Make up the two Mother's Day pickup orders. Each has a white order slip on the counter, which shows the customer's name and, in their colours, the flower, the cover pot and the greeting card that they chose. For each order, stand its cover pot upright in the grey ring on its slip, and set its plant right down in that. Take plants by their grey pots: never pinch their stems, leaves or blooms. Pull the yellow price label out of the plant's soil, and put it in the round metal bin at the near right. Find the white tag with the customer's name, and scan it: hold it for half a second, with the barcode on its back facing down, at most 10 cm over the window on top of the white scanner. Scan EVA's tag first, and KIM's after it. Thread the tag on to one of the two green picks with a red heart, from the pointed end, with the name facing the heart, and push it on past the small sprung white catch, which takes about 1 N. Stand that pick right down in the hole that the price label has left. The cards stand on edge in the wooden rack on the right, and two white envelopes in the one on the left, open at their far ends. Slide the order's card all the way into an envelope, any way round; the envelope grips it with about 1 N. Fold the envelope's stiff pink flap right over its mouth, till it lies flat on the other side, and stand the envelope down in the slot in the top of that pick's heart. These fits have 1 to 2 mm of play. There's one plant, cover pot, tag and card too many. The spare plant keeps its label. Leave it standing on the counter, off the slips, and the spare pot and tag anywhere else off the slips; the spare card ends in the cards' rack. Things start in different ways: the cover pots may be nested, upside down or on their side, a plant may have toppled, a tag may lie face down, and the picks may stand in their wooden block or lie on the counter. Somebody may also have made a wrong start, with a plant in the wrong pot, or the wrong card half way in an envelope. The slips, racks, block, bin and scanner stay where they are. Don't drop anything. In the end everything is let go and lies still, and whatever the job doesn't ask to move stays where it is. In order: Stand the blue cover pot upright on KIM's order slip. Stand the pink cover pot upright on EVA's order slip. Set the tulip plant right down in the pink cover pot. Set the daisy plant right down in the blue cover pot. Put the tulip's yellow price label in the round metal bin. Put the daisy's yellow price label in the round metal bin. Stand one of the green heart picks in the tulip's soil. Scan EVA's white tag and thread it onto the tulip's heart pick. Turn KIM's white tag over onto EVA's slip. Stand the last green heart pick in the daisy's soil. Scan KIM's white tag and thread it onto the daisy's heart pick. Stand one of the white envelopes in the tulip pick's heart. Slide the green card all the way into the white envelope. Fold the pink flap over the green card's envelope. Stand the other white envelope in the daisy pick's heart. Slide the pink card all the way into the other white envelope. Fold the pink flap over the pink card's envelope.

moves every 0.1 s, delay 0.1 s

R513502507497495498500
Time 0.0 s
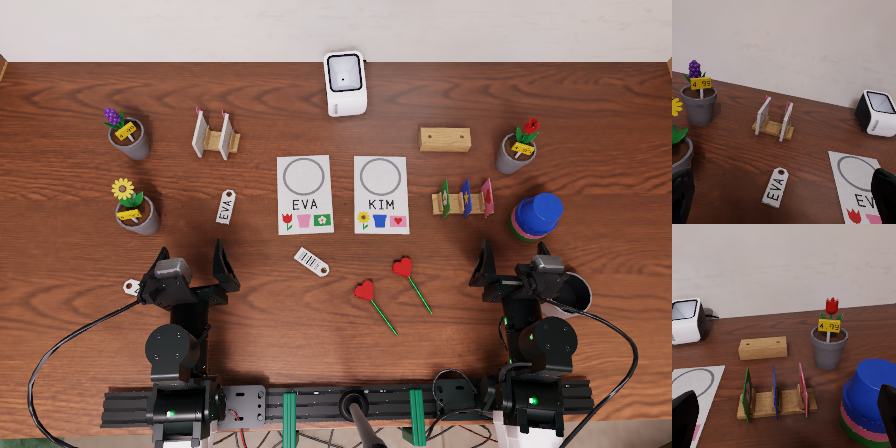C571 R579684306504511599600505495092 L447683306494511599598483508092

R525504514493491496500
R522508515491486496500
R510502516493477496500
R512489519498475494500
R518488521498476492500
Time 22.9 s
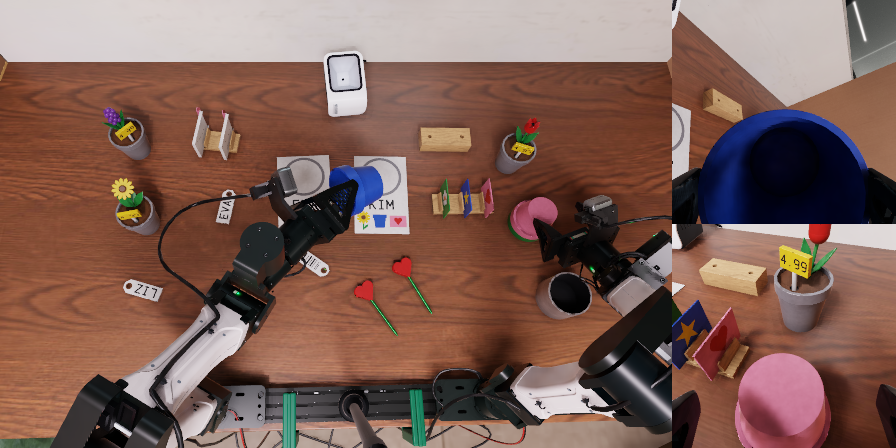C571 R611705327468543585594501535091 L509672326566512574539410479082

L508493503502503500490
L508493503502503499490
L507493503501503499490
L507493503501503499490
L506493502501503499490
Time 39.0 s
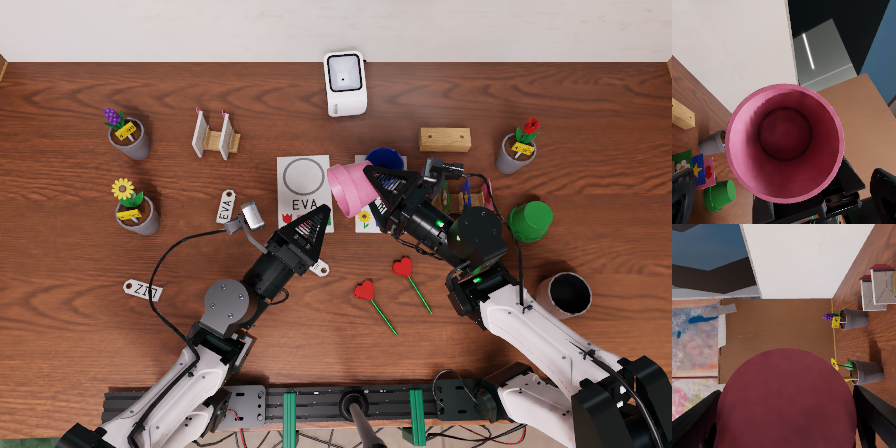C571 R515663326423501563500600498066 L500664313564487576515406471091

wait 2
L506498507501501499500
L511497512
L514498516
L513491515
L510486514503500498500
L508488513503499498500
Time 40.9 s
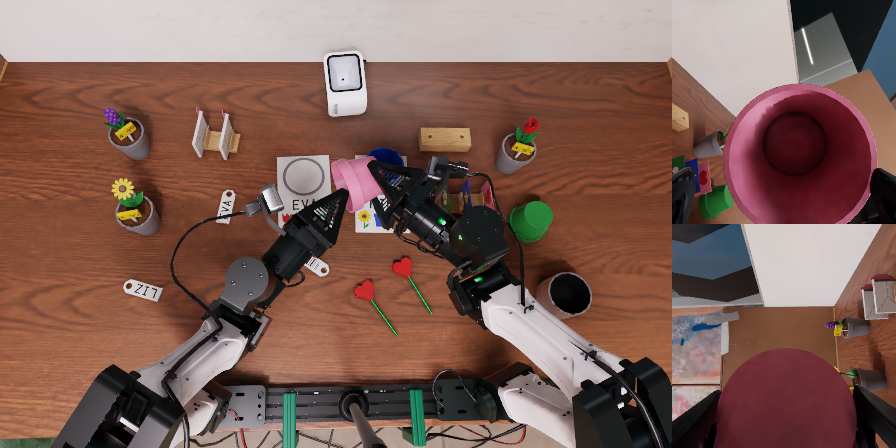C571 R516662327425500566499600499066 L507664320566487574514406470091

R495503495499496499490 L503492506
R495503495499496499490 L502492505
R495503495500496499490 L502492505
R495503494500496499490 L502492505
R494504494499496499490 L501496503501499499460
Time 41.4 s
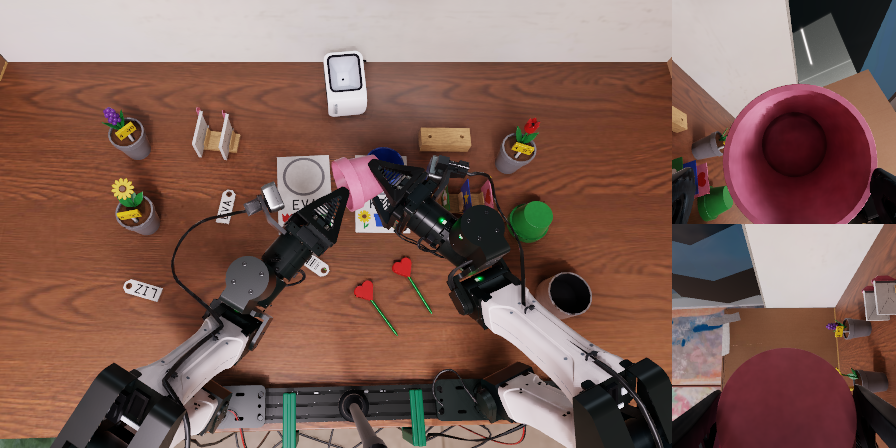C571 R517662328425500567499600499066 L507664320566486574514406470091

R494504494499496499490 L500499501500500500460
R494504494500496499490 L499505499498500501460
R495509496498497498490 L500502496500501500460
R496510496497497499490 L501498495501502499460
R497513498496498498490 L503493494503504499479
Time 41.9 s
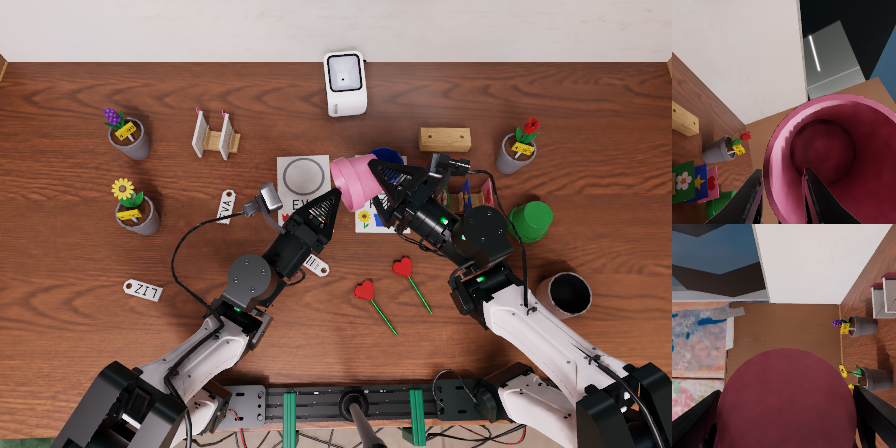C571 R516659327424497565498600502066 L506666322563490577517405473022

R497518500495499498490 L505490493503505499500
R497518500495499498490 L505491493503505499500
R497518500494499498490 L505491493503505499500
R498516500495500499490 L505492494503505499500
R506510506497504500490 L502495497502502499500
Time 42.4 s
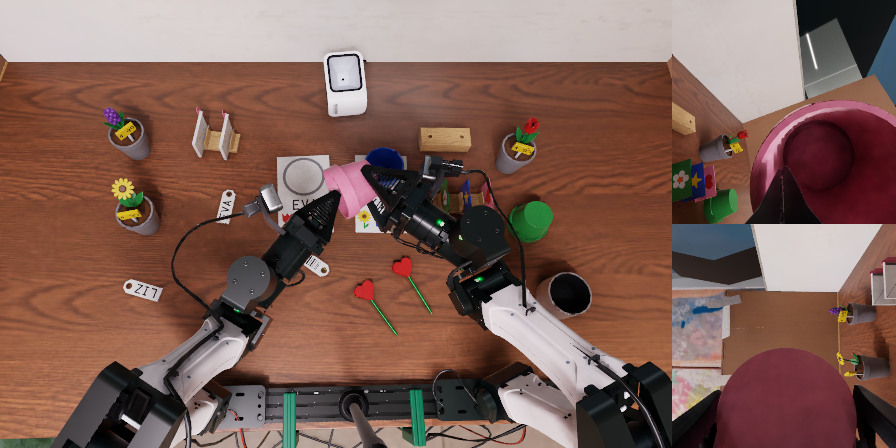C571 R514660324420499561500600501066 L507666321564488576516405472000

R508508508497506500490 L500496499
R508505508498506500490 L499498501
R508502507499506501490 L498498501
R507502507499505501490 L498499501
R505501505500504500490 L498499501
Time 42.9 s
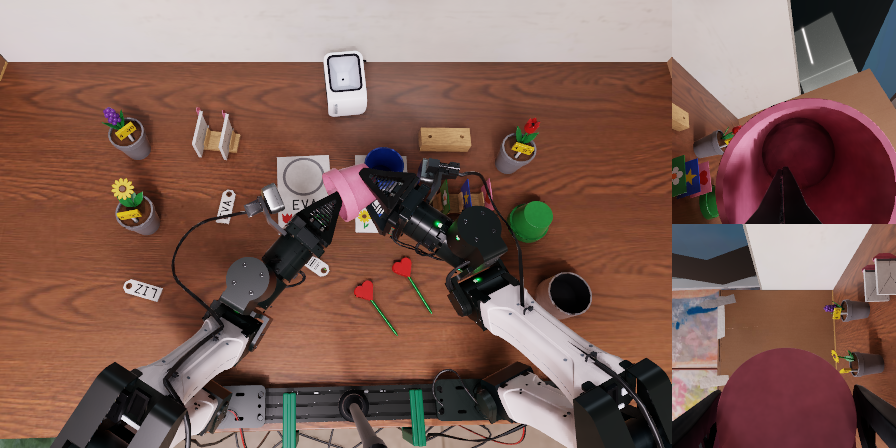C571 R513662324420501560500600499066 L508665320566487574515406470000

R503499503 L499500501
R502499502 L499500501
hold
hold
hold
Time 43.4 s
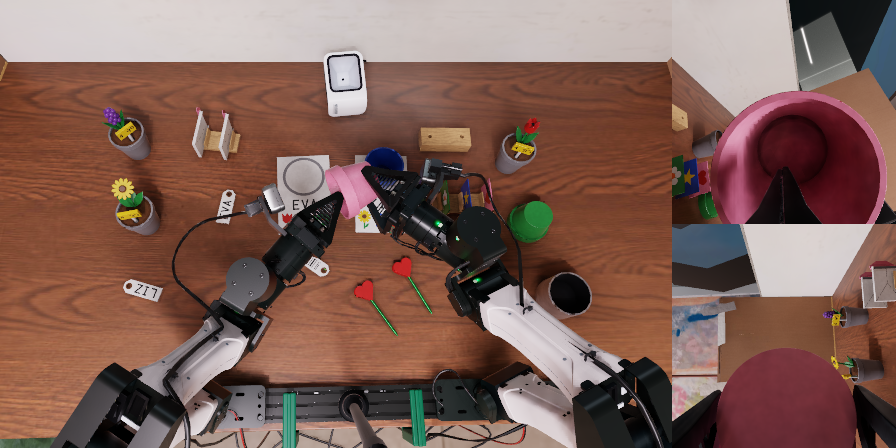C571 R514663325422501563500600498066 L508664320566487574514406470000

hold
L495499498500498500500
L493498496500496500500
L491499495499495500500
L491506495498494501500
L491510495497494502500
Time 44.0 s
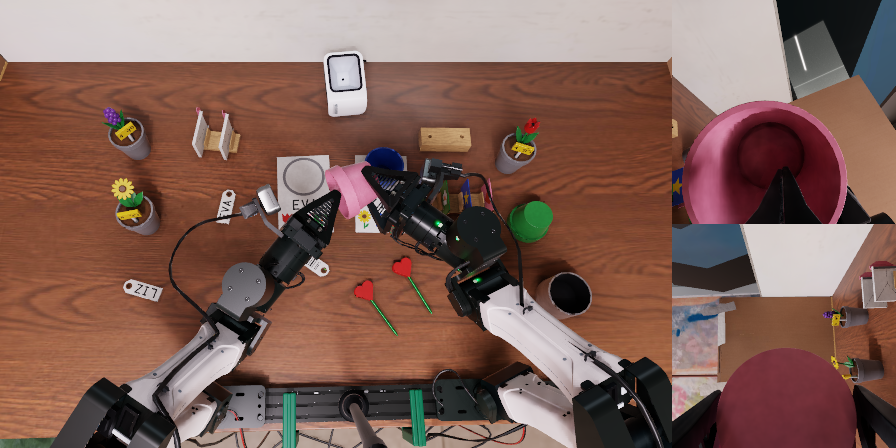C571 R514663325422501563500600498066 L506660319563482575513406467000

L490514495496494503500
L490514495496494503500
L492514497497496503500
L495516499497497503500
L497518500496498504500
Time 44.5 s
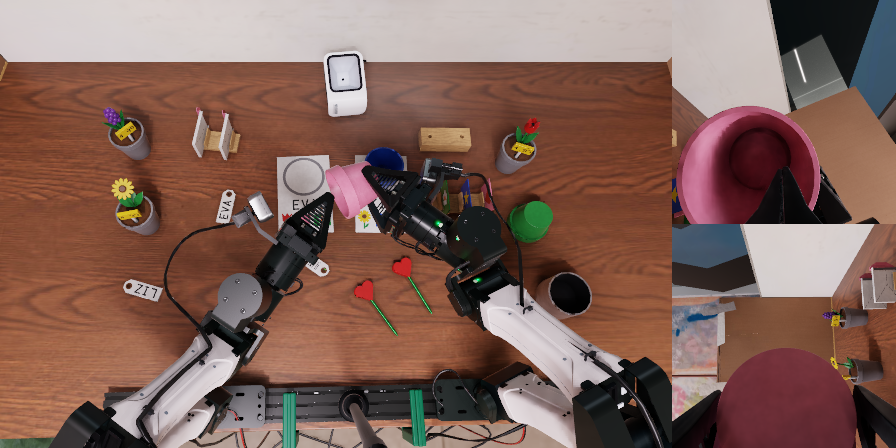C571 R514663325422501563501600499066 L504658317559481579513406467000

L498518500496499504540
L498518499496500503540
L499517499496500503540
L499514499497500503540
L500509500498500502540
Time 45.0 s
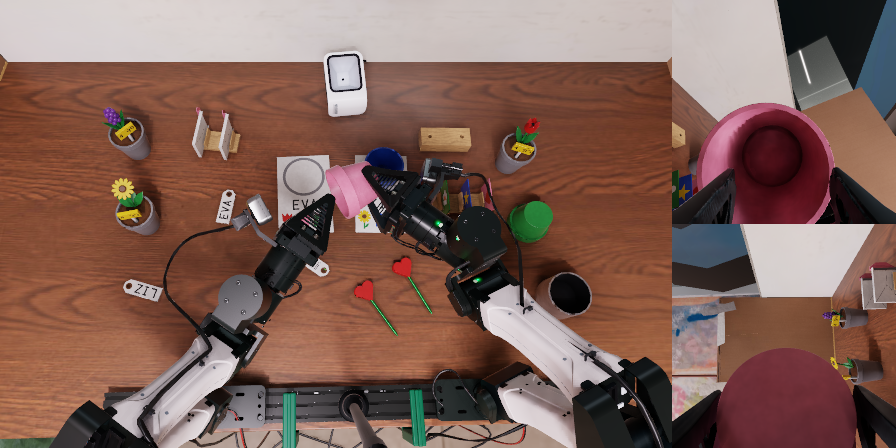C571 R514663325422501563501600499066 L503660317558484580515406469059

L500506500499500501523
L500504500499500501508
L500503501
hold
hold
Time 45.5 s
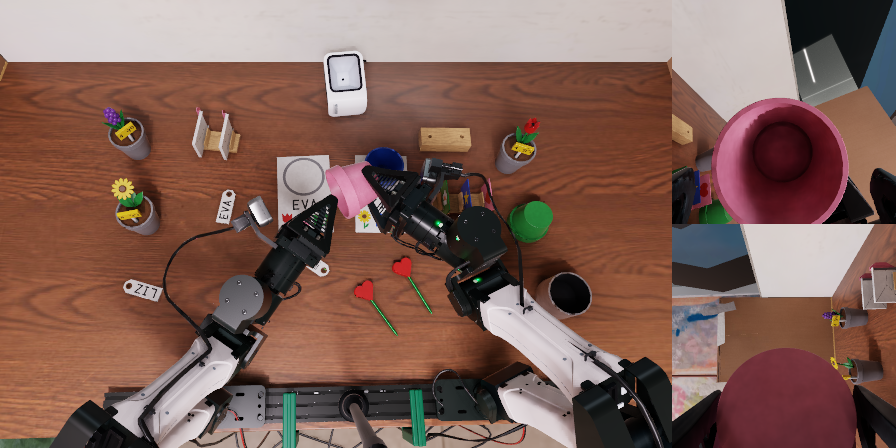C571 R514663325422501563501600499066 L503662317558485580516406471091

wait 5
R495499496500498501490
R491499493500497500490
R489500491499496500490
R488500490499496500490
R487500489499495500490
R487500489499495500490
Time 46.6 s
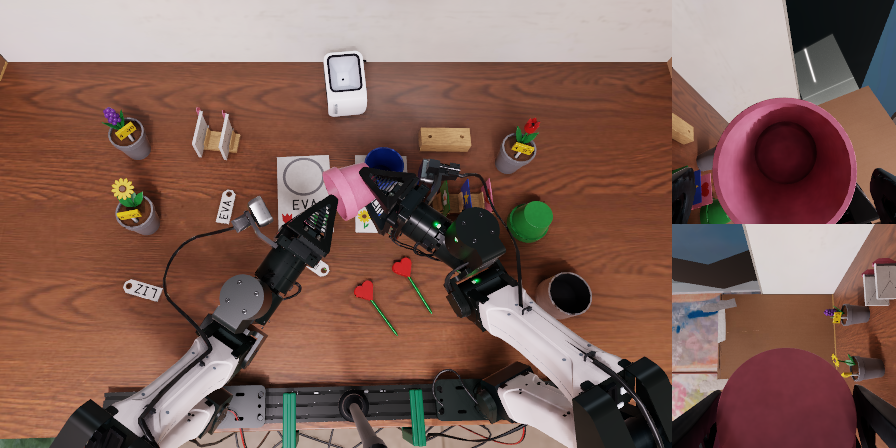C571 R513662324421501561500600499066 L503662317558486580517406471091

R487500490499495500490
R487500490499496500490
R489500491499496500490
R492500493
R494500495
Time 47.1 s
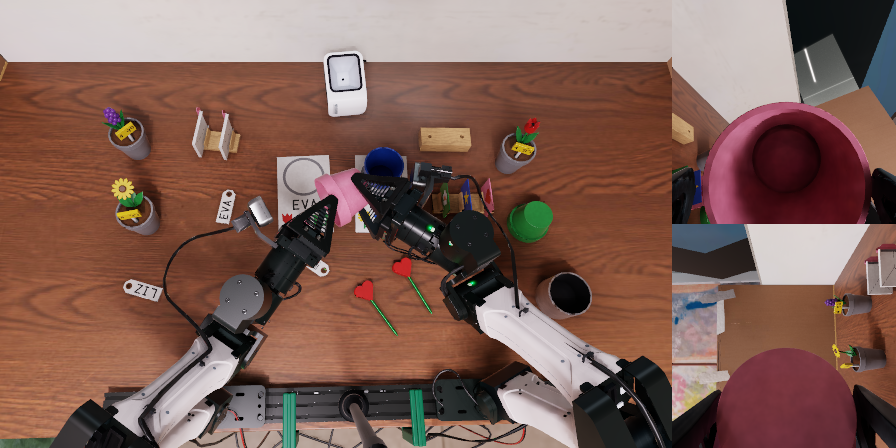C571 R510663322419501559500600499066 L503662317558486580517406471091

R494500495
R494500495
R496500496
R498499498
R499498499
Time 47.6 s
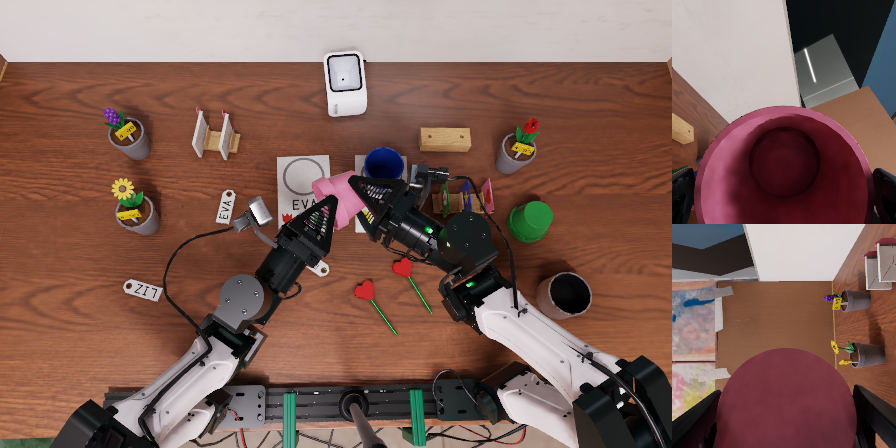C571 R509663321418501558501600498066 L503662317558486580517406471091

R499498499
R499498499
R499497499
R500497500
R500497500
R500497500
R500497500
R500498500
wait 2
L500499500500500500460
L500499500500500500460
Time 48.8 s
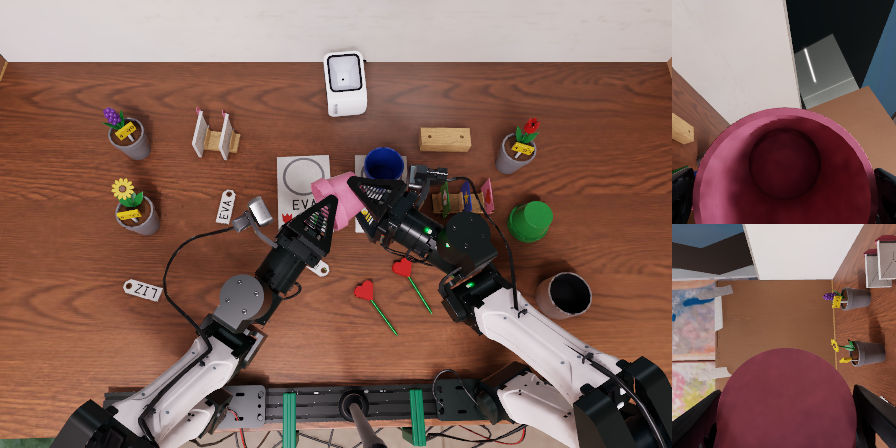C571 R509663321418502557501600498066 L503662317558486580517406471087

L500499500500500500460
L500499500500500500460
L500499500500500500460
hold
hold
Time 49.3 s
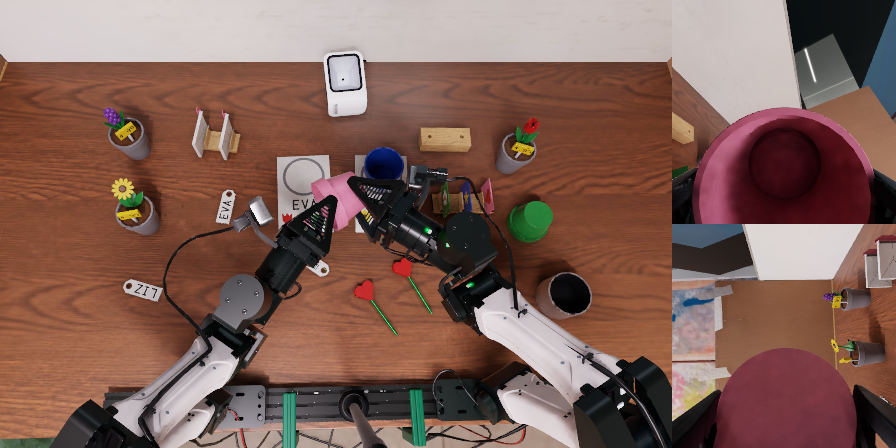C571 R509663321418502557501600498066 L503662317558486580517406471083

hold
hold
R500499500501500500522
R500499500501500500522
R500499500501500500518
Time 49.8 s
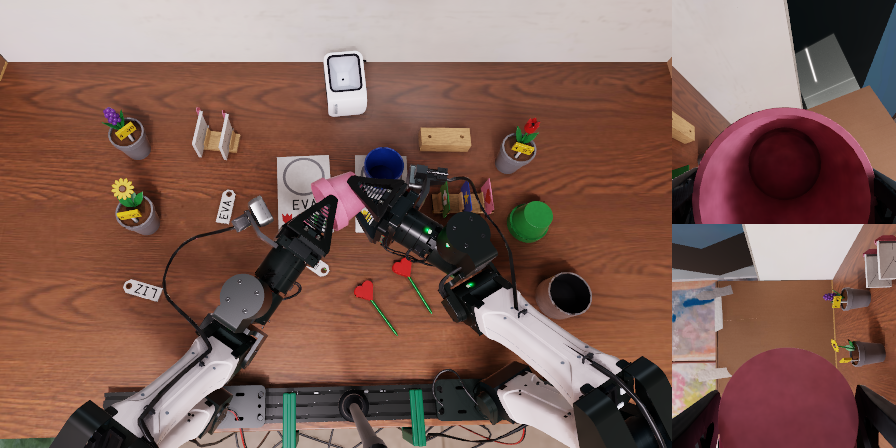C571 R509663321418502557500600498077 L503663317559487580517406472083

L500496499
L500497499
L500497499
R512503491 L499497500
R524505482 L499497500
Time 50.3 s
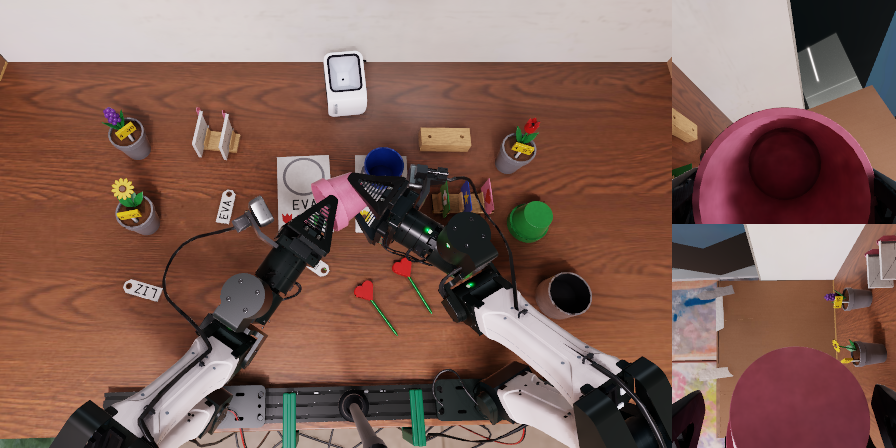C571 R509662321418501557500600499086 L503663317559487580518406472083

R533511474498500499500 L500497499
R527517480496500498500
R526514496495501491500
R528511511495502484500
R524499513500502486500
